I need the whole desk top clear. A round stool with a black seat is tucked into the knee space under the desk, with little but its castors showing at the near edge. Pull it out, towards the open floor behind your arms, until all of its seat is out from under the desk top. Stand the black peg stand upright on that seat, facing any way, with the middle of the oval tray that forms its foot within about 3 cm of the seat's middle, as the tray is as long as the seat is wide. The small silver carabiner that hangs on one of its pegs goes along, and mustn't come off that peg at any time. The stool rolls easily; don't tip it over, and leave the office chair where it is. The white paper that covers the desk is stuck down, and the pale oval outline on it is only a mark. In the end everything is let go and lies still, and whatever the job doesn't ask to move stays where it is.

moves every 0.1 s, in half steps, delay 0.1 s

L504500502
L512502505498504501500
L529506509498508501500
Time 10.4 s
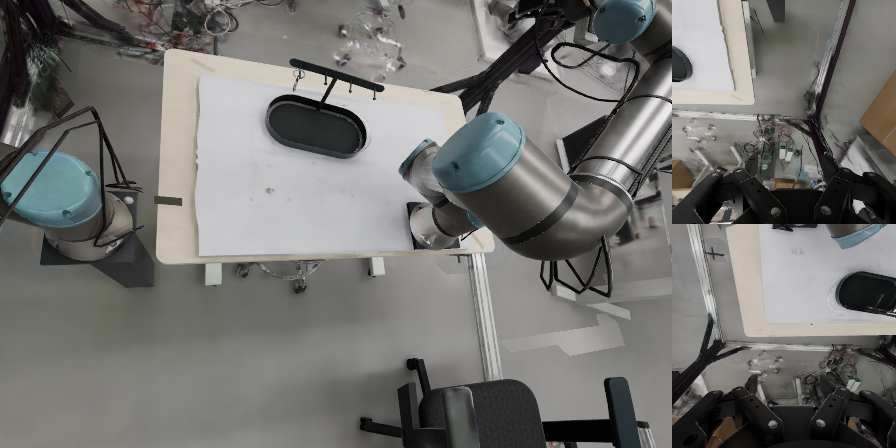C563 R655610428492590543401497489087 L414602403495587549401501488088

L550510515495512504500
L572514522494518505500
L596520525492524507500
L619522527491530508500
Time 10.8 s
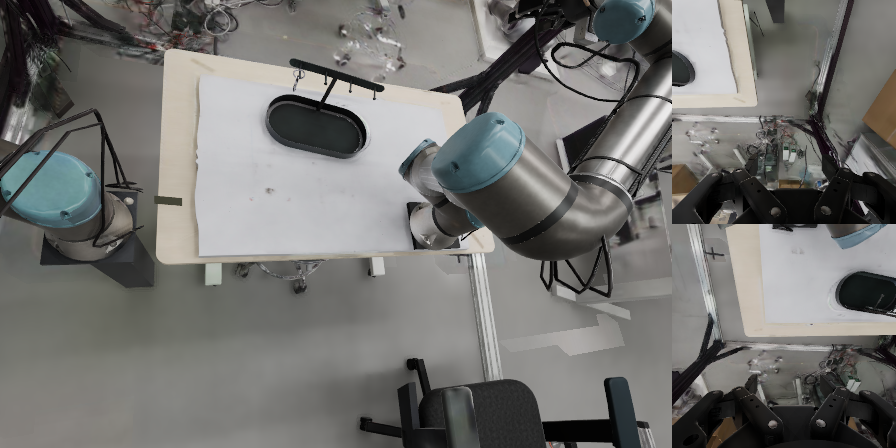C563 R655610428492590543401497489087 L420604405497588548400499494088

L641524526492534509500
L661528522492538512500
L681530513492544515500
L700532502492548518500
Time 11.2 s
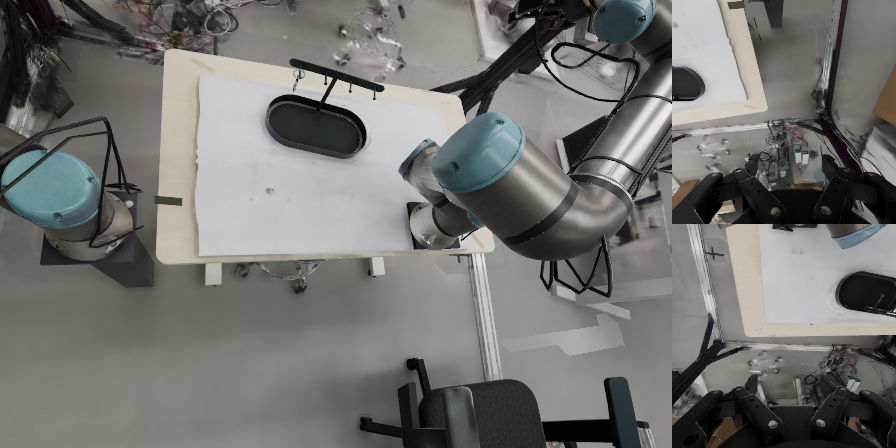C563 R655610428492590543401497489087 L435606408500589545400496507088

L716532487493552519500
L729532471494556521500
L740532454497558521500
L747532432498562523500
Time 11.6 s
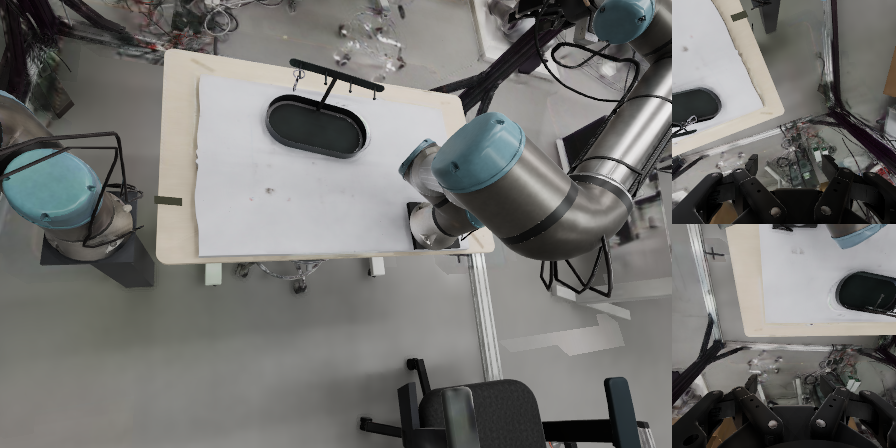C563 R655610428492590543401497489087 L460610407502591542405489528088

L750532411501564523500
L690524423503550519500
L690522405506550519500
L689522385509552519500
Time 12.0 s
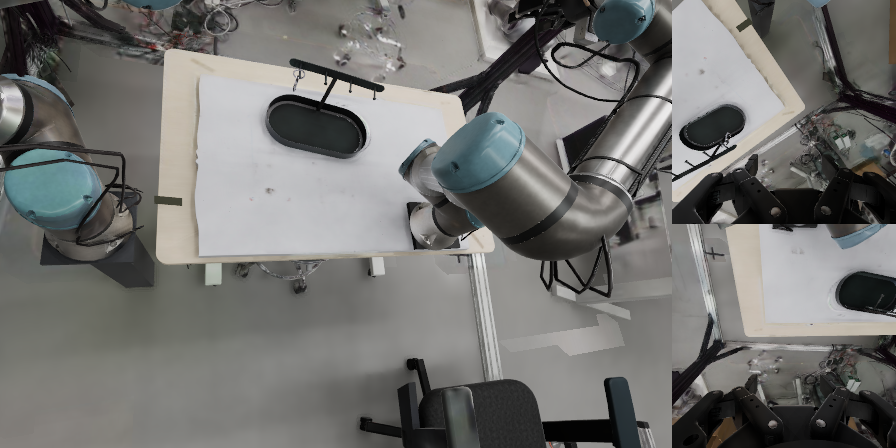C563 R655610428492590543401497489087 L489614399504591541416481551088

L702522357511560519500
L661518380510548515500
L661518359512552514500
L656516338515554514500
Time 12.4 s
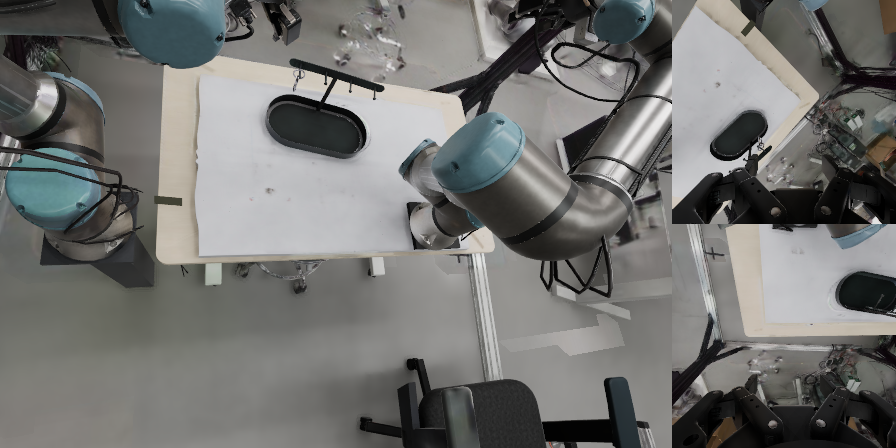C563 R655610428492590543401497489087 L511617385507590543431473567088

L661518310517560514500
L626512343515548511500
L619512326516550510500
L610512310518554508500
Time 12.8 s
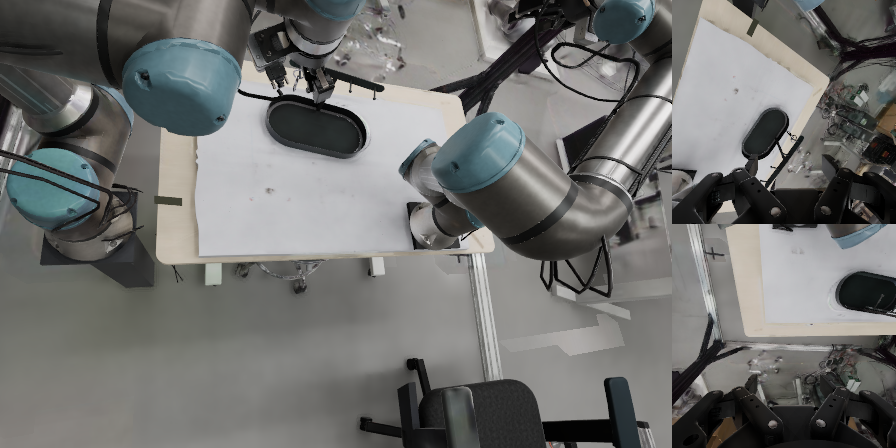C563 R655610428492590543401497489087 L529619365512588547449465578088

L608512285519558507500
L598512265521562506500
L585510255521562503500
L566508255520560501500
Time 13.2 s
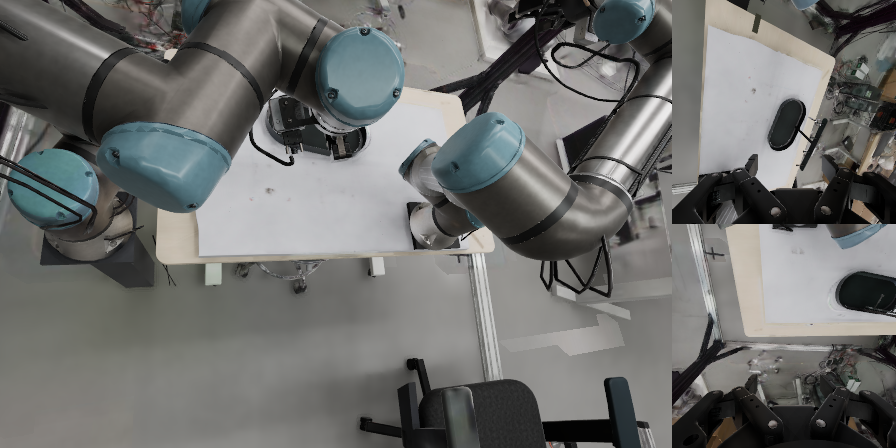C563 R655610428492590543401497489087 L542621341520584550469457585088

L549506262521558500500
L532504274520554499500
L518504291519550497500
L507502312516546497500
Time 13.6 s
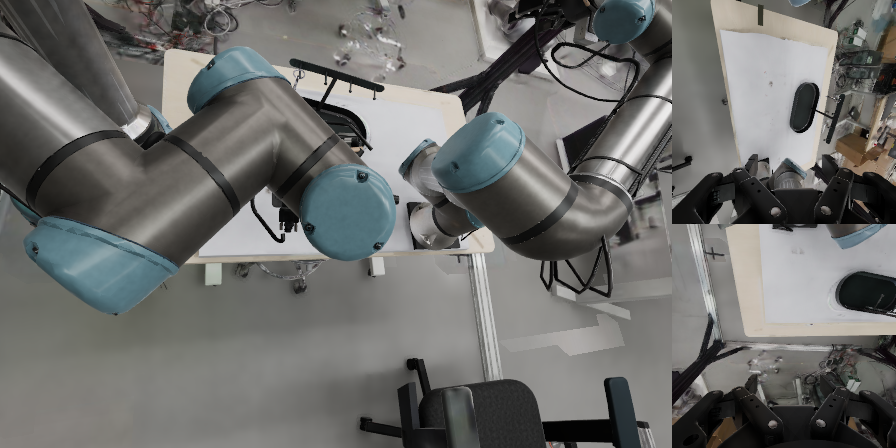C563 R655610428492590543401497489087 L549622313532580550490450586088

L498502335513540497500
L494502362510534496500
L492500390507528496500
L493500421506520498500
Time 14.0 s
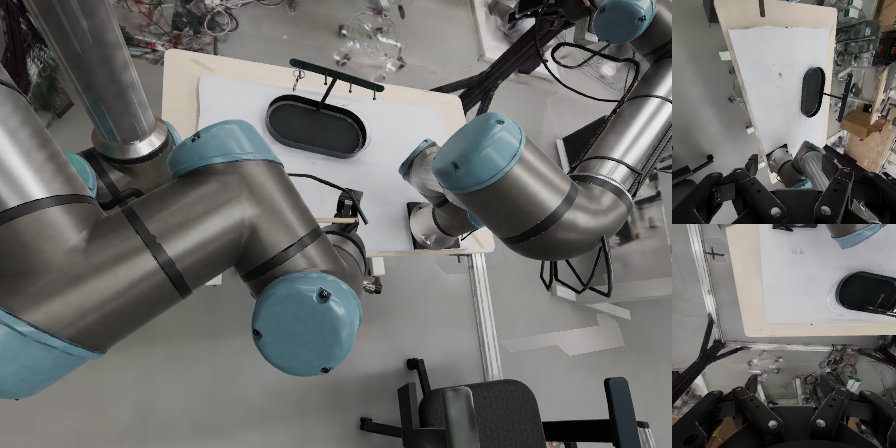C563 R655610428492590543401497489087 L549622290543577548506445583088

L495500449503512497500
L496500471502506499500
L500500484
L499500493
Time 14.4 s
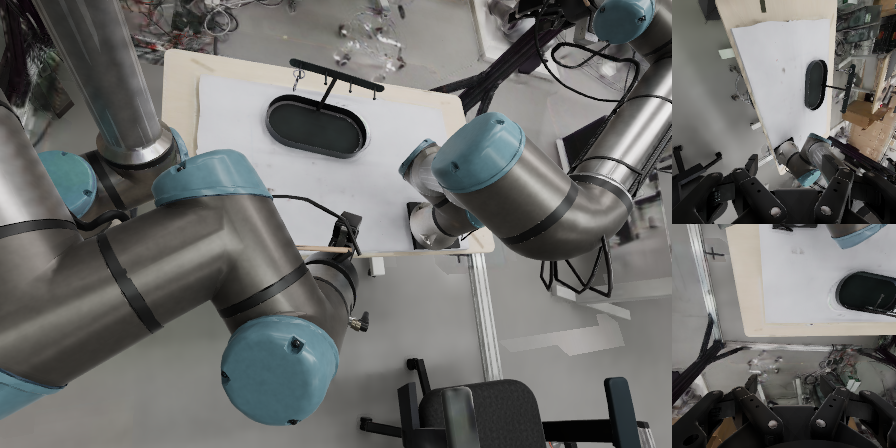C563 R655610428492590543401497489087 L549622284545576547509444582088

L499498496
hold
hold
hold
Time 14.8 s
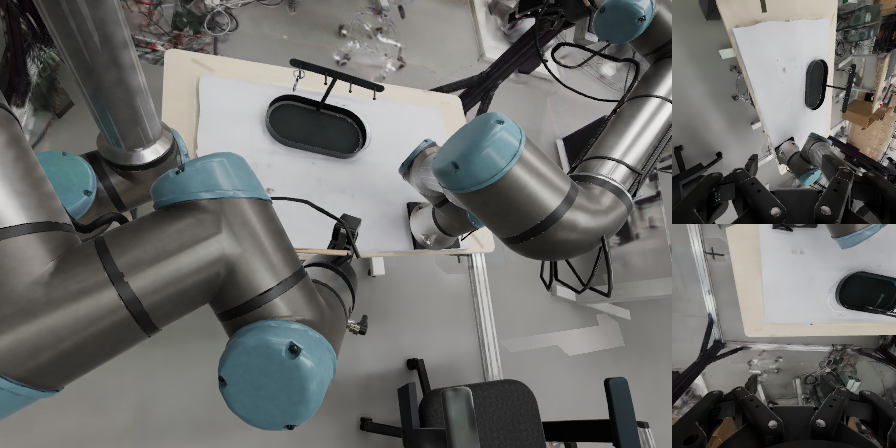C563 R655610428492590543401497489087 L548622284546576547510444582088

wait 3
L504504499
L509514492506498500500
L520528483510494502500
L533548474515490503500
L545570464520486504500
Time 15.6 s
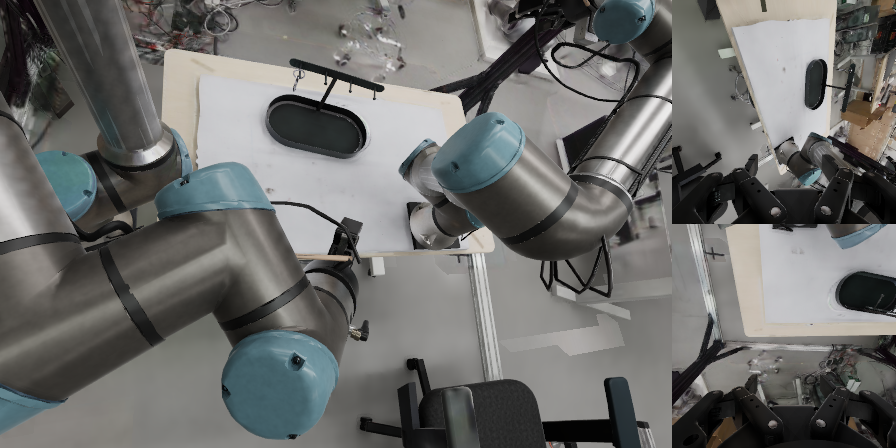C563 R655610428492590543401497489087 L550624282545575549509442581088

L559596455526482506500
L567622450532480507500
L576650447538476507500
L580678449542476506500
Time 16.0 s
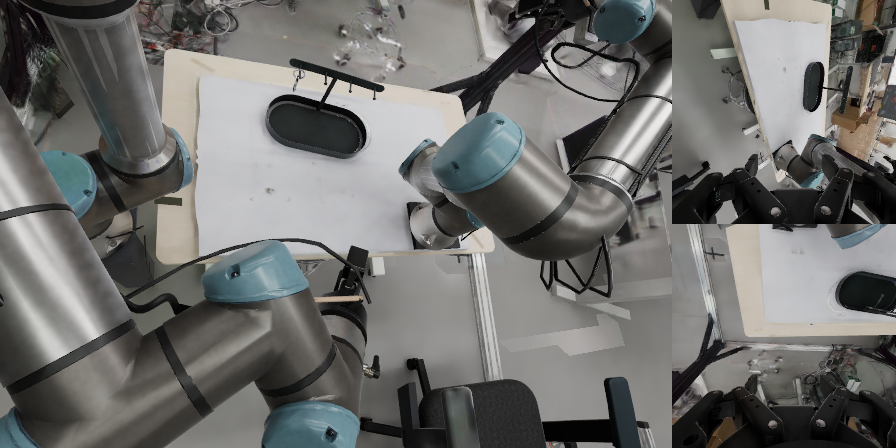C563 R655610428492590543401497489087 L557636277539569561505433574088

L583706455545474506500
L578732465548474506500
L573756477552476505500
L552702490541482504500
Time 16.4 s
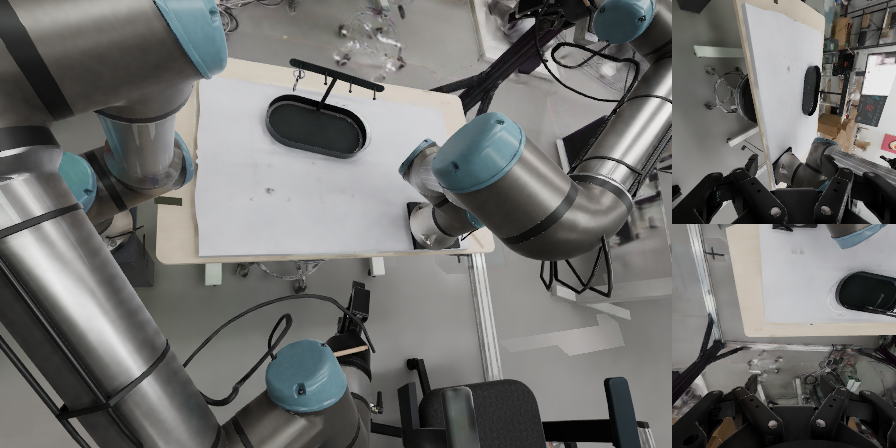C563 R655610428492590543401497489087 L567661271530557577499420560088

L545718503542484503500
L534732518544484505500
L527762535548486504500
L517712532538488504500
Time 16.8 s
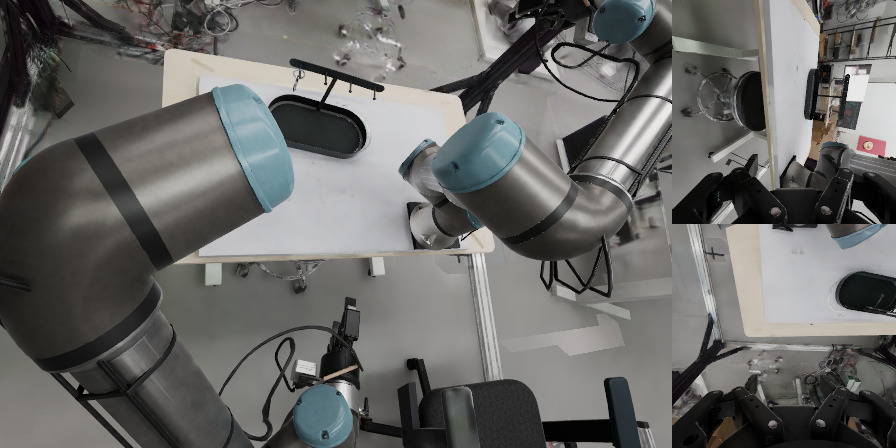C563 R655610428492590543401497489087 L572688271523542588497410544088

L508724546539490503500
L495732562541492504500
L484750580544492505500
L485698568535494504500
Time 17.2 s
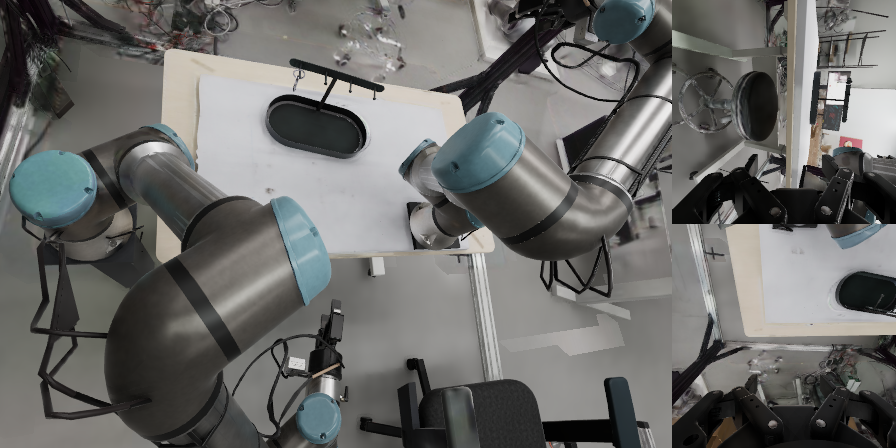C563 R655610428492590543401497489087 L573712275519529594497405530088

L473698579532496504500
L465692585532498504500
L458694595532498504500
L453686599532498504500
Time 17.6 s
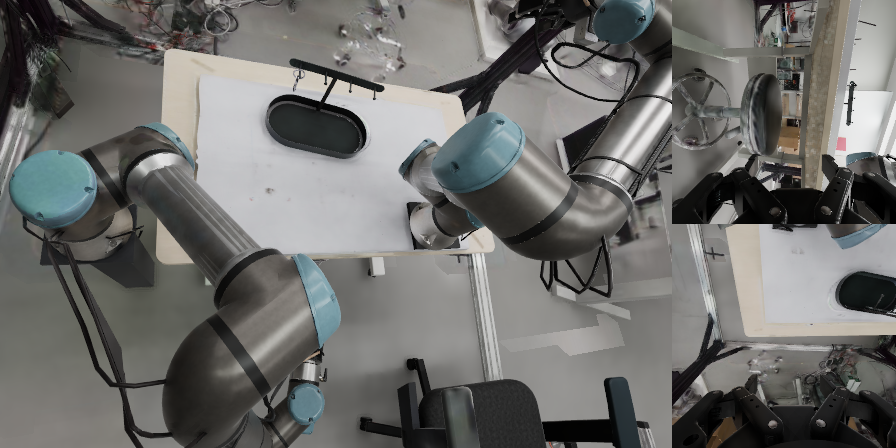C563 R655610428492590543401497489087 L570740286517513598498401514088

L452664594528500505500
L456634583524500503500
L464596563517500504500
L476562542510500502500
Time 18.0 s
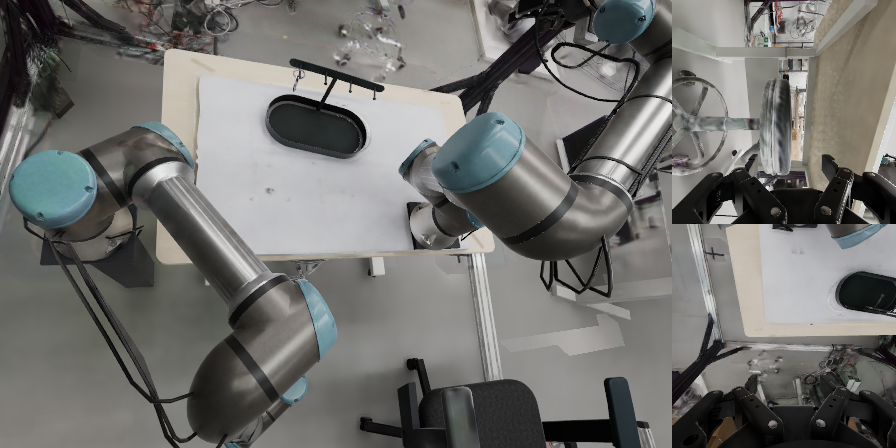C563 R655610428492590543401497489087 L565759296517502599500400503088

L485534526506500500500
L492518515
L495510510
L497504505
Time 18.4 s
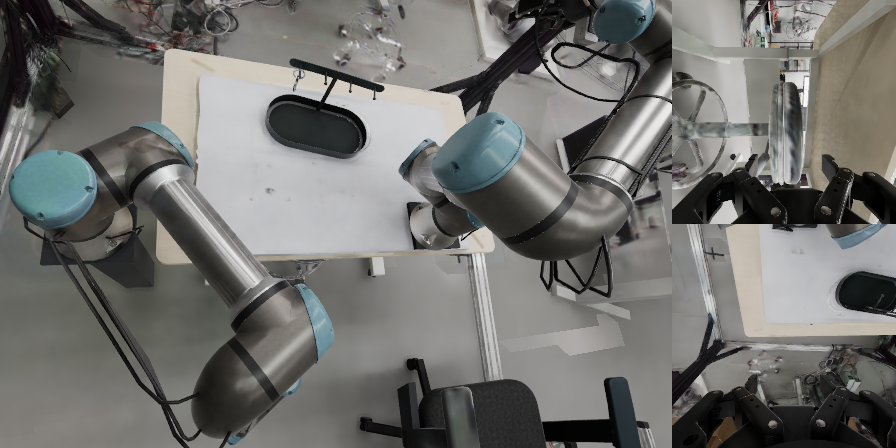C563 R655610428492590543401497489087 L563763299517500598500400500088

L498502504
hold
hold
hold
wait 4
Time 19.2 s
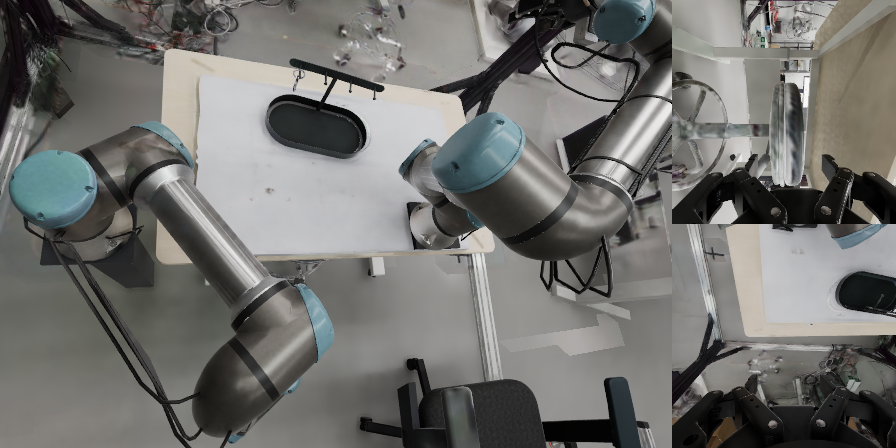C563 R655610428492590543401497489087 L563763299517500599500400500088

L508504543
L514508623
L515510664
L512508646
L508502601
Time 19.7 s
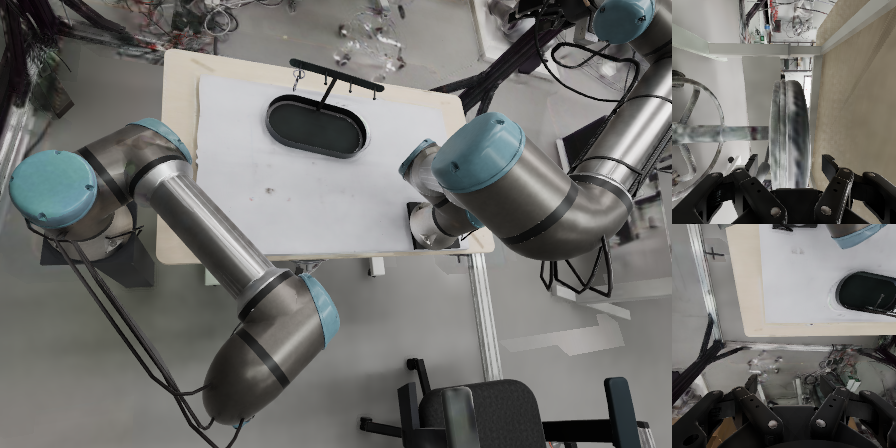C563 R655610428492590543401497489087 L564764313517500599500400500088

L504500557
L502498527
L502498511
L503498503
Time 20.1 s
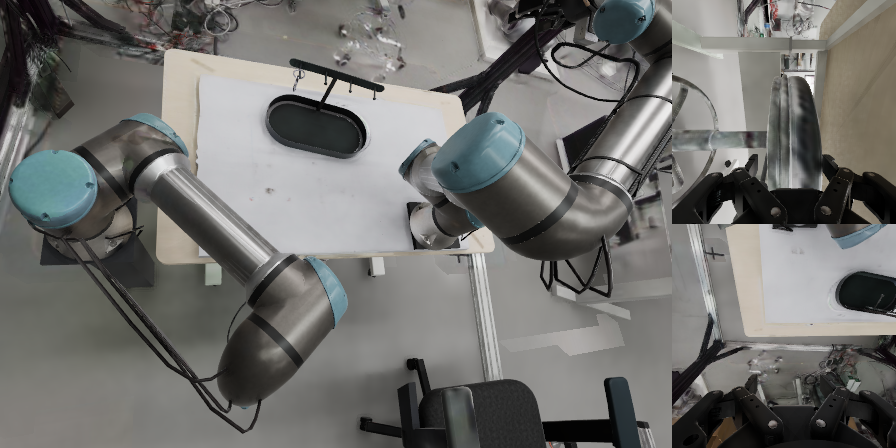C563 R655610428492590543401497489087 L564765320517500599500400500088

hold
hold
hold
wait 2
L500500497500500500460
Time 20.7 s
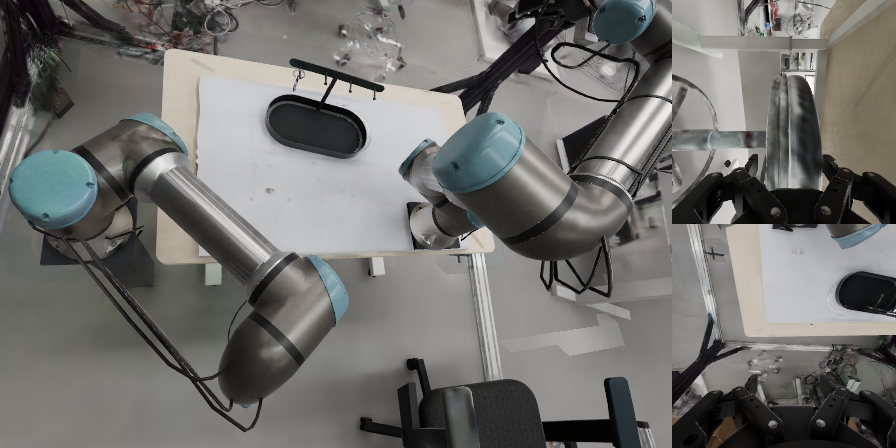C563 R655610428492590543401497489087 L565764320517500599500400500088

L500500500500500500460
L500500500501500502460
L500500503
L500502503500500500460
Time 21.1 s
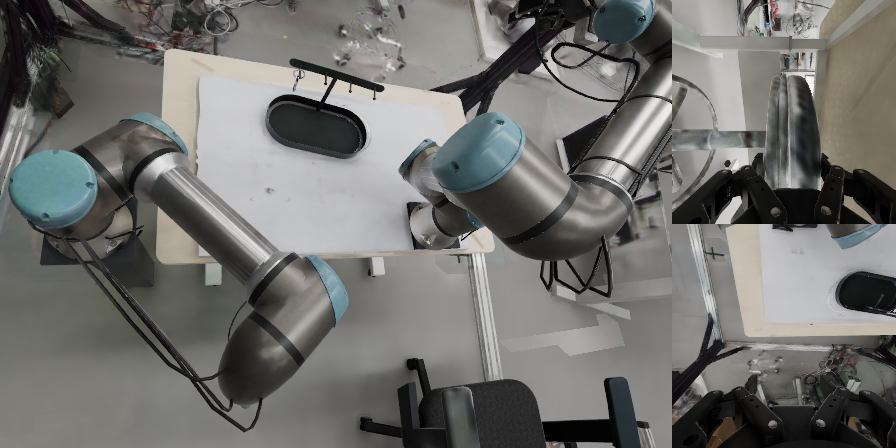C563 R655610428492590543401497489087 L565764320517500599500400500068

L500504503500500500460
L500504503500500500460
L500504503500500500460
L500500500
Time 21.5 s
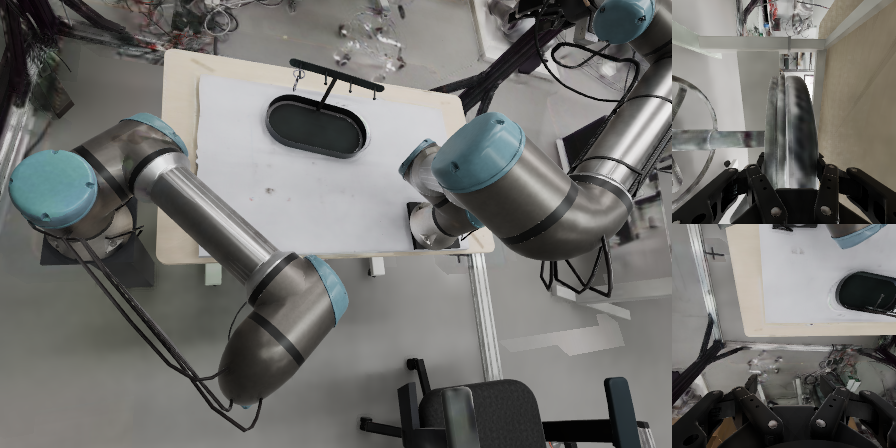C563 R655610428492590543401497489087 L565764320517500599500400500066

hold
L500498500
L500496500
L500496500
L498494501
L498494501
L498496501
L498496501
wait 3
L501498480500504500490
L504498425500516500490
L503500344500530500490
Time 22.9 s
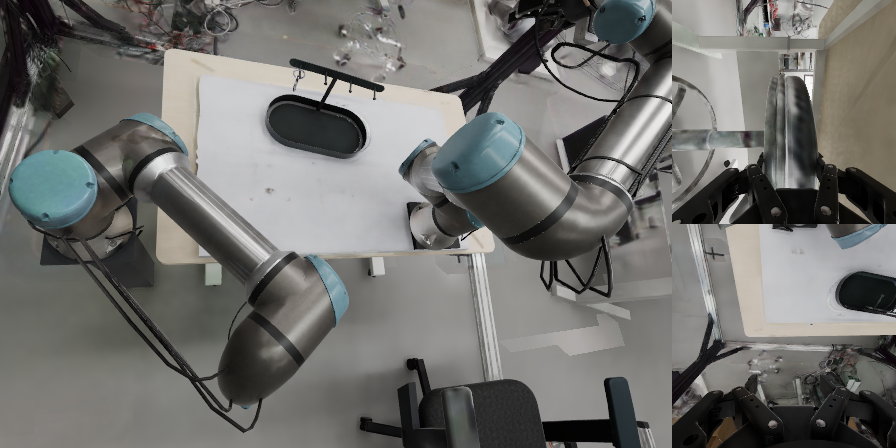C563 R655610428492590543401497489087 L565763319517500598500400500065

L494500254500548500490
L492502282500542500490
L469502228500554500490
L468502298501540502490
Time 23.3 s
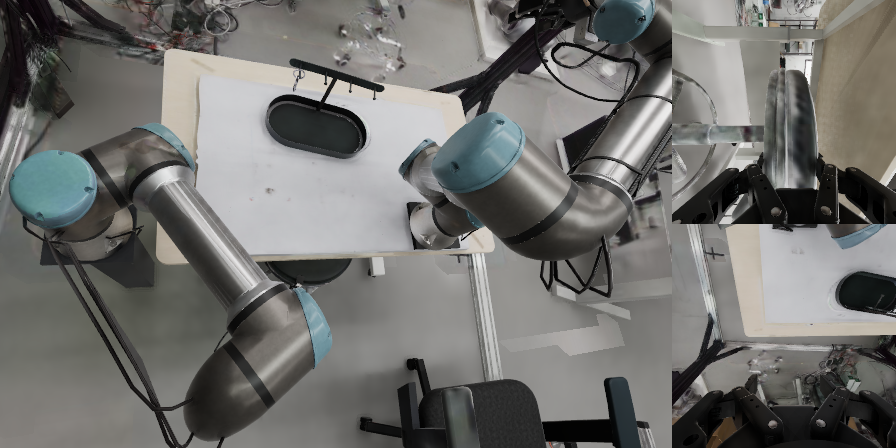C563 R655610428492590543401497489087 L565763297532500595500400500065

L437504250501552502490
L407504218501560502490
L416504271501548502490
L394504258500552500490
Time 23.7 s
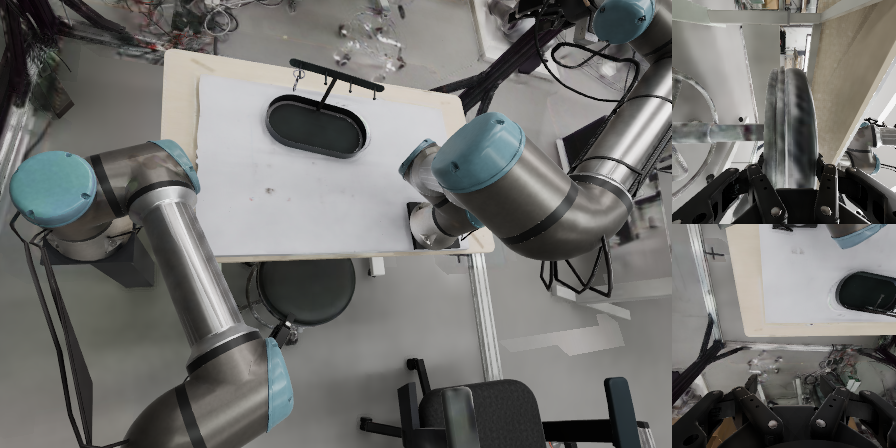C563 R655610428492590543401497489087 L559763267551500586500400500065

L388504285500548500490
L398504324500540500490
L423502374500528500490
L450502427500518500490
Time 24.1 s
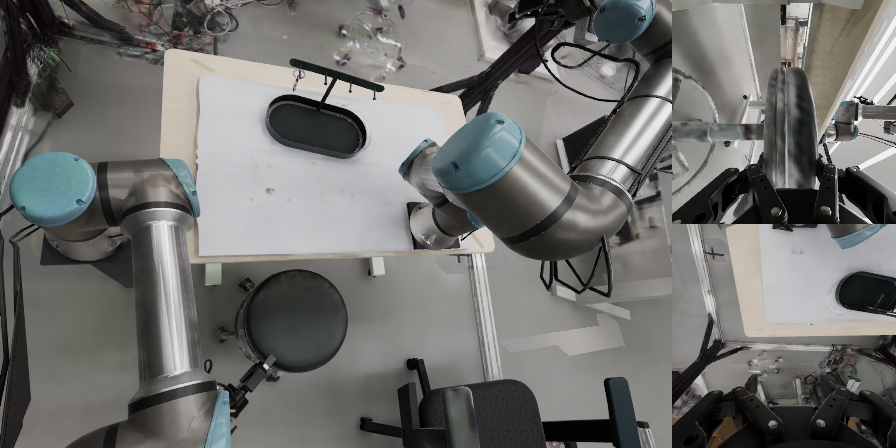C563 R655610428492590543401497489087 L545763238569500572500400501065

L471502464503508500490
L487502485
L495502494
hold
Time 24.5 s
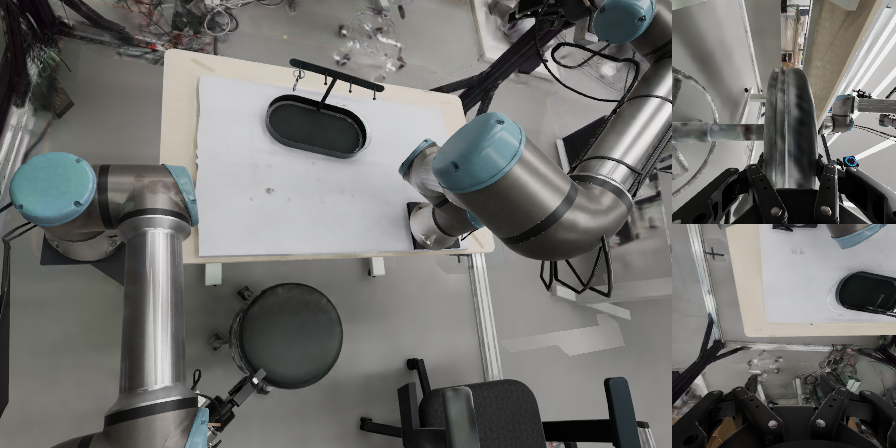C563 R655610428492590543401497489087 L542763233571500570500400500065

hold
hold
hold
hold
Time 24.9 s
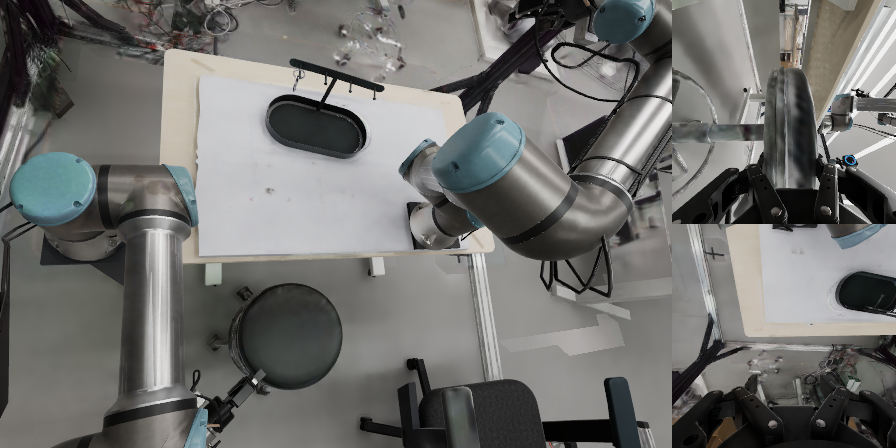C563 R655610428492590543401497489087 L542763233571500570500400499065

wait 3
R496502501500498500500
R482510507497490500500
R462520514493480498500
R435534522489466496500
R406548529485452492500
R374562532482440489500
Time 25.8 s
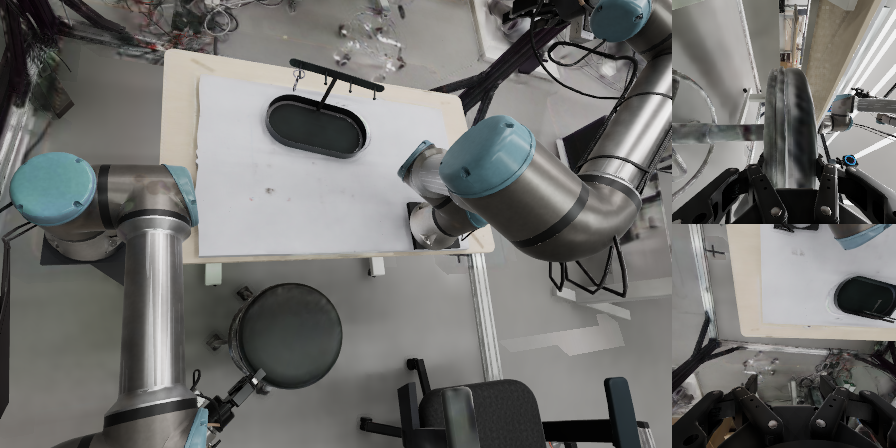C563 R650613430489591539402497480087 L542763234571500570500400499064

R345574531480428486500
R315586525478418484500
R292596513477410480500
R272606496478404477500
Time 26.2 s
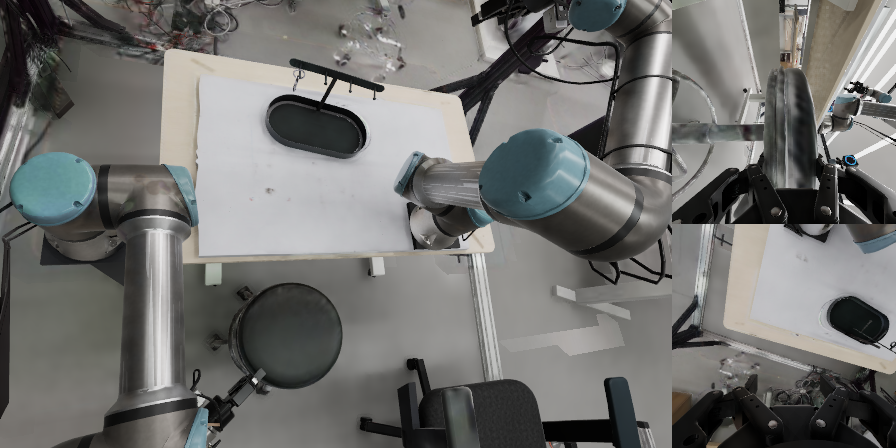C563 R631622433484595527413499451087 L542763234571500570500400499064

R259612478479400476500
R313588476484422482500
R309590459486422481500
R308592443487422479500
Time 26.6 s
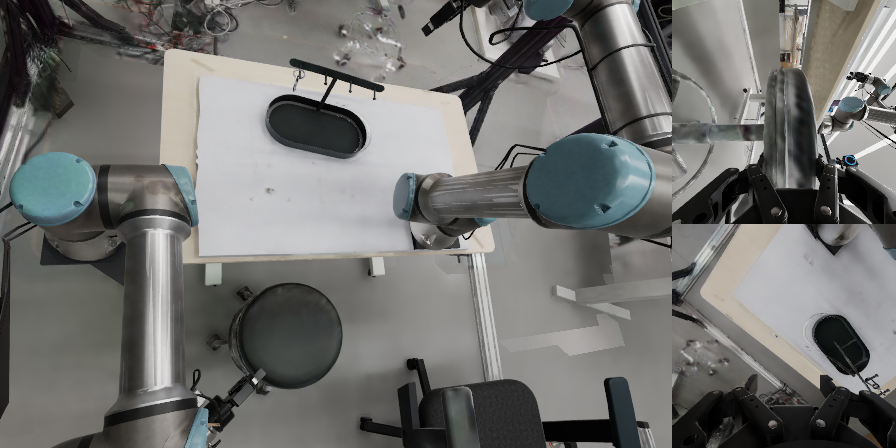C563 R608634432485598514434500425087 L542763234571500570500400499064

R298598426488418476500
R298602410489416475500
R312598401490420477500
R336588401493428480500
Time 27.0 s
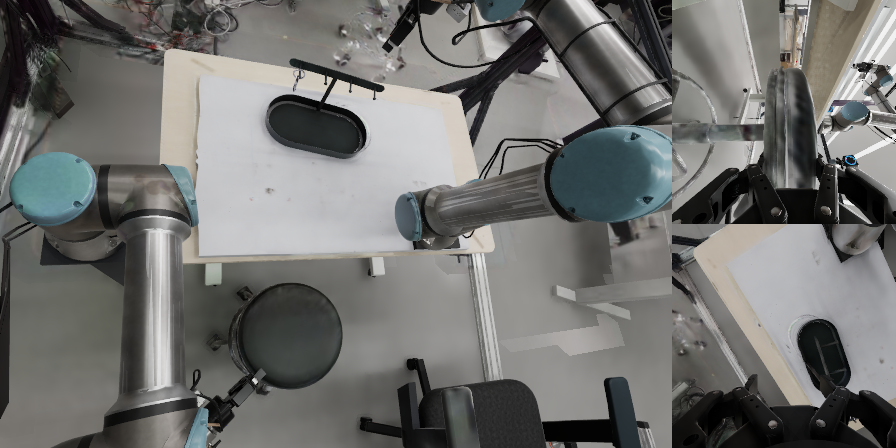C563 R581647422492600503466500406087 L542763233571500570500400499064

R366572412496442483500
R403552433497456487500
R438532456499472493500
R463518476500484494500
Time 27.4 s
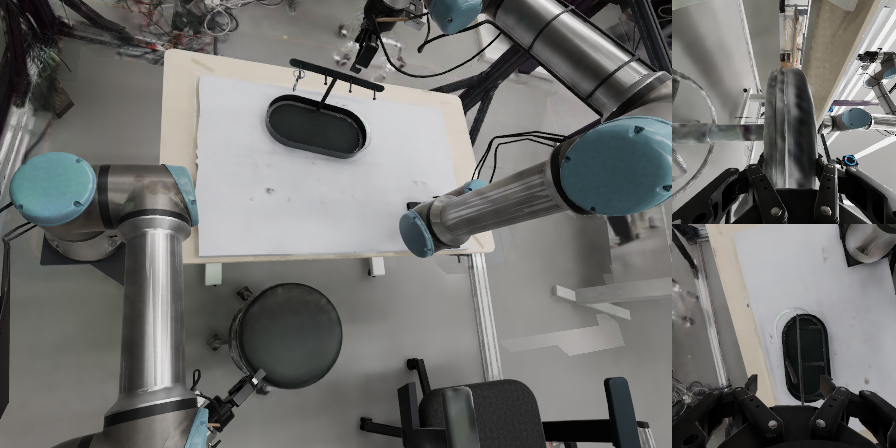C563 R567655413499600500487500401087 L542763233571500570500400499064

R481508490500492497500
R490502495
R494500500
R496498501
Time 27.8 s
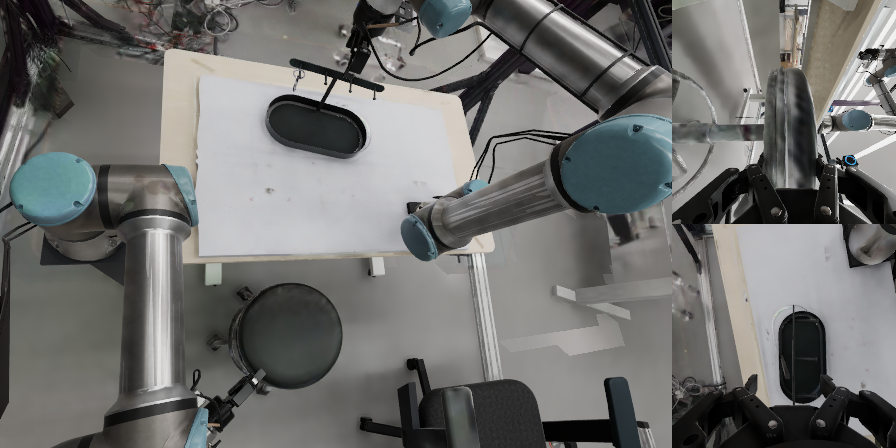C563 R564657411500600500492500400087 L542763233571500570500400499064

hold
hold
hold
hold
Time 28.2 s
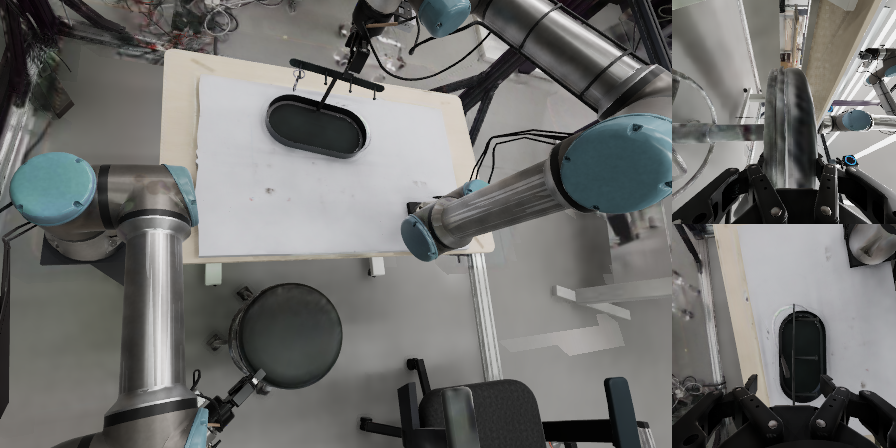C563 R564656411500600500493500400087 L542763233571500570500400499064

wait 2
R497532500
R493590498
R492620494
R496610490
R498580489
R501548492
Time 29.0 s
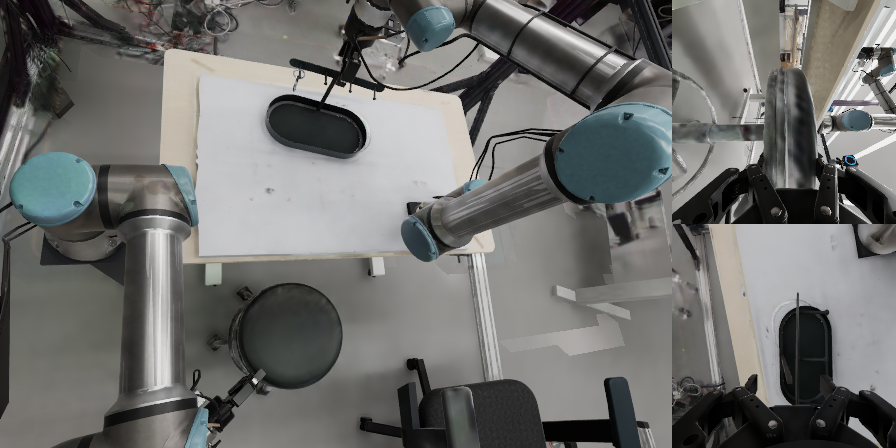C563 R562668411500600500492500400087 L542763233571500570500400499064

R502528493
R502516493
R503510495
R502508496
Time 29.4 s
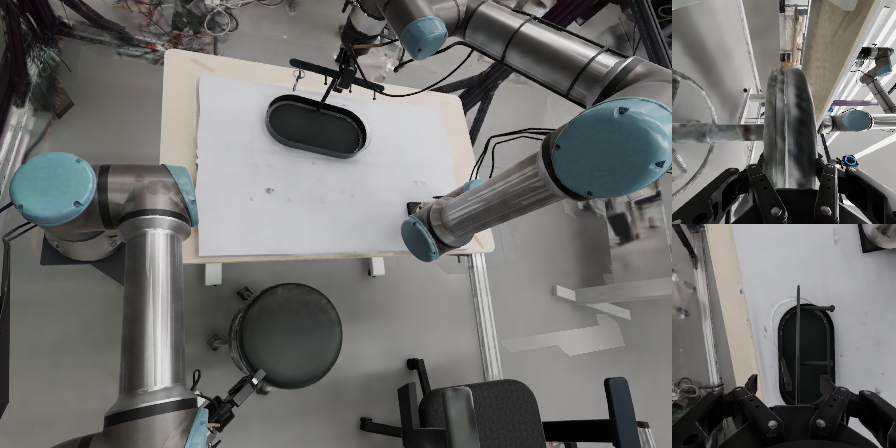C563 R562671411500600500492500400087 L542763233571500570500400499064

R502504496
hold
hold
hold
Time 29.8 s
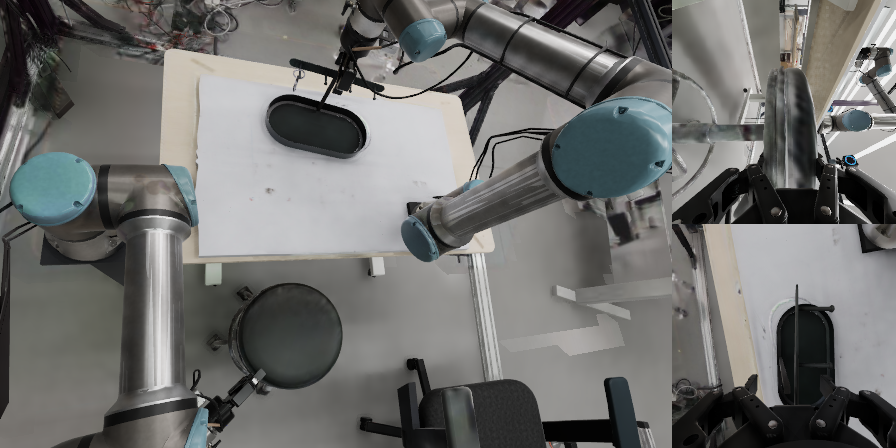C563 R563672410500600500492500400087 L542763233571500570500400499064

hold
hold
R498498501501498502460 L500500500500500500523
R498496501501498502460 L499500498500500500523
R498496501501498502460 L499500498500500500523
